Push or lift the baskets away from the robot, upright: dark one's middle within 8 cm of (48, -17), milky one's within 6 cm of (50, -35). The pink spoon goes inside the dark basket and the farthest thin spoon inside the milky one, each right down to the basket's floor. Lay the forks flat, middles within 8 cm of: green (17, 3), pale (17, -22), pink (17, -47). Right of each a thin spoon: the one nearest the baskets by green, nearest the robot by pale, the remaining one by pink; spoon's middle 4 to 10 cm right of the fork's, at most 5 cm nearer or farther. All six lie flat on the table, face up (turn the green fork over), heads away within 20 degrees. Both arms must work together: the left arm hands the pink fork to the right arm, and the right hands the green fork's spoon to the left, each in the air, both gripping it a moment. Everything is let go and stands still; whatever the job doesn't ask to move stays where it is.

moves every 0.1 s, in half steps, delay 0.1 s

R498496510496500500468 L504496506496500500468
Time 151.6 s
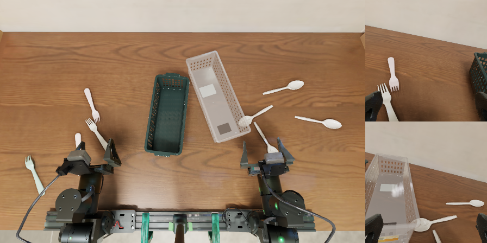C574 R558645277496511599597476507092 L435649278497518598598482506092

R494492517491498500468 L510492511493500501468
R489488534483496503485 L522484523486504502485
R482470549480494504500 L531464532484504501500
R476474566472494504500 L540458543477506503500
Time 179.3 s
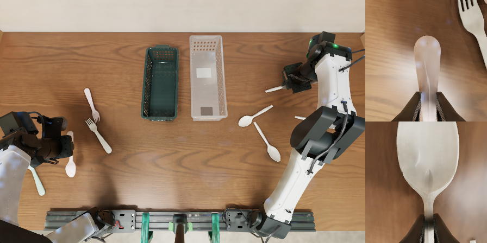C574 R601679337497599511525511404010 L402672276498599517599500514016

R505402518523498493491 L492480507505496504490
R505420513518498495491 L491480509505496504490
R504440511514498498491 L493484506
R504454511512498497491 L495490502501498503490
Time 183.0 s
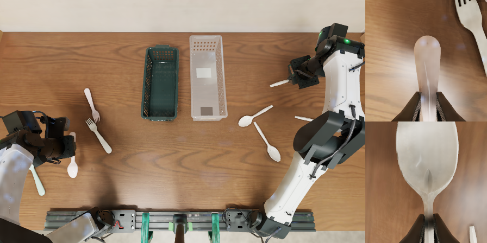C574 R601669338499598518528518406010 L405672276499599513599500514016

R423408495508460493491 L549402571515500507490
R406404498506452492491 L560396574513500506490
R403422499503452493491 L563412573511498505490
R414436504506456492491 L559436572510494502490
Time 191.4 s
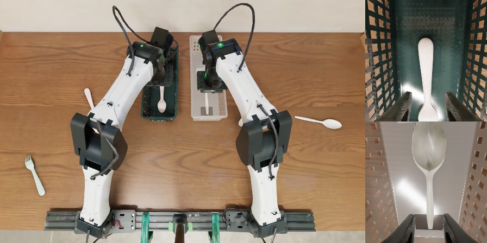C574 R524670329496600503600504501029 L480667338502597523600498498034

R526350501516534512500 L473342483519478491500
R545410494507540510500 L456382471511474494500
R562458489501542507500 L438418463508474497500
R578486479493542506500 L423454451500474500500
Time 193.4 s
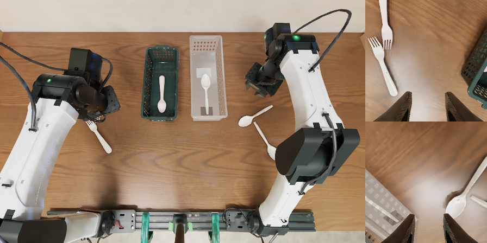C574 R561660323493600502579506439029 L441647302494598521591497540034

R558496485499530502500 L448520456497484503500
R556502484498530504500 L454530461497486503500
R557508482497530503500 L454546461497484503500
R566516480494534504500 L449558452495482502500
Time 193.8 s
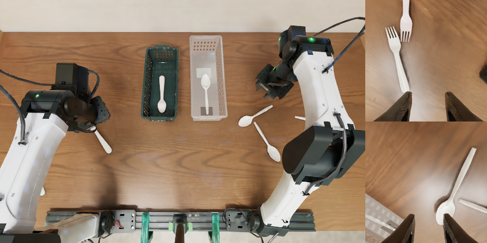C574 R570661321493600501571506429029 L433652296492598519588498548034

R555514481495528502500 L460542462495486502500
R547520484494526504500 L467536467497488503500
R540524485492522503500 L471534473499488502500
R541528484491522505500 L470536471497488501500
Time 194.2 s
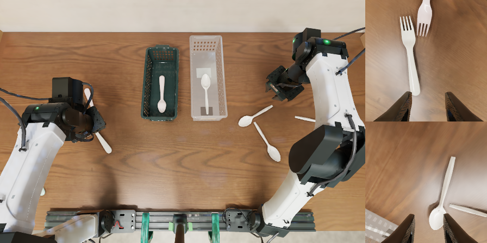C574 R578662320492600501562505421029 L428659290491598516584499554034

R540530485491522505500 L472530474497488501500
R530524487492518503500 L480522482497492501500
R525522489494516504500 L483518484499492502500
R522518490495514502500 L485516484499494502500
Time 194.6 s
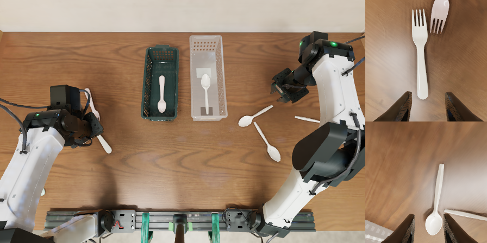C574 R582664319492600499556504417029 L425664287490599514581500558034

R524518491495514502500 L484516482497494501500
R524518491495514502500 L483514485499494502500
R520512494497510501500 L490510493
R517502497498508499500 L497506497497498501500
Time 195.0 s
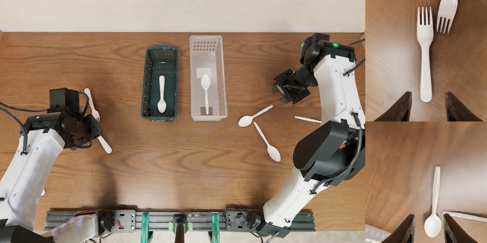C574 R584665318491600498553503415029 L423666286490599513580500560034

R514498498498506499500 L498504499
R513498500500506500500 L498504499
R512504497498506499500 L496504498
R511508494497506501500 L496504498
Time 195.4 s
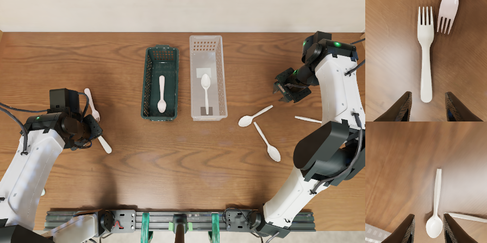C574 R585664319492600500553504415029 L423666286490599513580500560034

R512508492497506501500 L496504498
R510508492497506501500 L496504498
R510508492496506500500 L498504499
R510508492496506500500 L498504499
R510508492496506500500 L496504498
R510506492497506501500 L496504498
R512508492497506501500 L496504498
R510508492496506500500 L496504498
R510508492496506500500 L498504499
R510506492496506500500 L498504499
R510526489496506500511 L498524495496498500511
R509544486495506502511 L497544492494498499511
R507572479492506503506 L500572487492498498506
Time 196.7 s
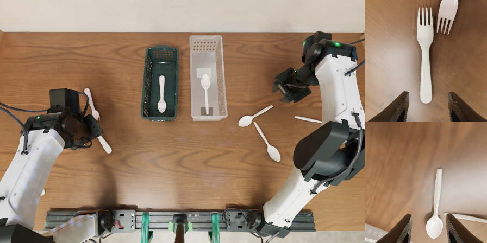C574 R585665320492600500553504415037 L423667287490599514580500560042

R506584477490506502500 L499590478487498499500
R506570477490506502500 L500574476487498499500
R506570477490506502500 L499566478489498499500
R506572478490506502500 L499556484494498499500
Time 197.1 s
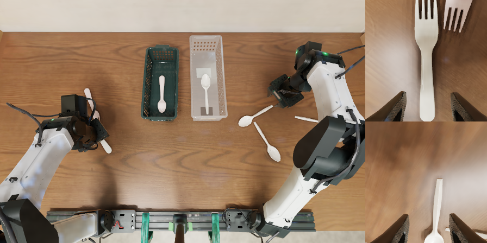C574 R584675319491600499553504415040 L423678286490599511580501560045

R506568477490506502500 L499552484494498499500
R505562474490506502500 L499546482494498499500
R506554477490506502500 L500540485
R506540478492506503500 L500530485
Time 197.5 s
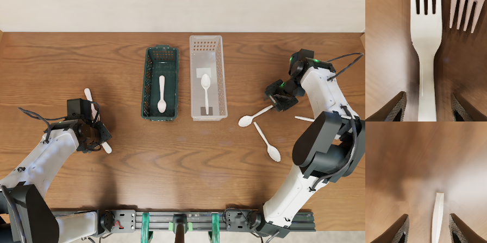C574 R584683318491600498553503415040 L423685286490599511580501560045

R507536479492506503500 L499526484494498499500
R507532481493506501500 L499526484494498499500
R510514489497506501500 L500514491497498501500
R511496496500506500500 L498502499500498500500
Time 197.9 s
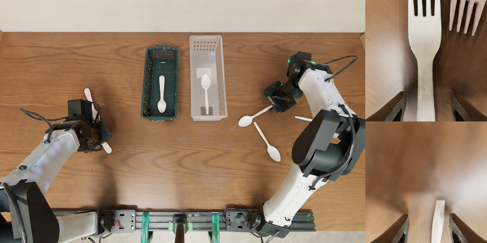C574 R584685318491600498553503415040 L423686286490599512580501560045

R511496494
R511496496 L498504499
R511496496 L499504497
R511496494 L498502499
R511496496 L499504497
R511496496 L498504499
R511496494 L499504497
R511496496 L499504497
R511496496 L499504497
R511496494 L499504497
R511496496 L499502497
R511496496 L499504497
R511496494 L499504497
R511496496500506500460 L499504497500498500460
R511496496500506500460 L499504497500498500460
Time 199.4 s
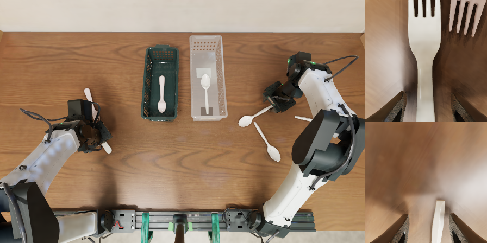C574 R584686318491600498553503415028 L423686286490599512580500560033

R511496496500506500485 L499504497500500500479
R510502489 L498504495497500501486
R510502489 L498504495497500501486
R509502491 L498504495497500501486
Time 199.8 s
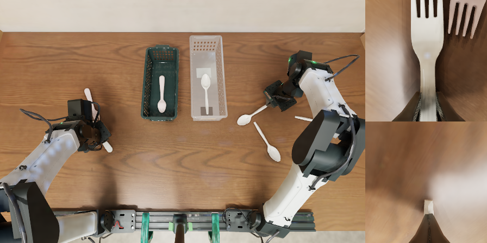C574 R584685319491600499553504415000 L423686287490599513579500561015

R511460496500504500500 L498460504502500501490
R513418501503504497500 L497418512506500501490
R514388509508504497500 L495388520512500503490
R515376511513504495500 L494376532518500504490
R515410507512504497500 L494420522513500501490
